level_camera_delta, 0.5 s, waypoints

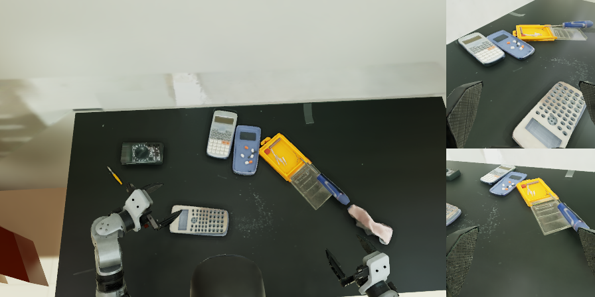R 297 893 159, -41 27 87, 91 9 40, 82. L -120 905 275, 77 31 55, 59 -3 -81, 82. Camera 1060, 1 91 42, 100 -2 0

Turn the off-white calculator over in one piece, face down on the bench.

L596554484488558542500
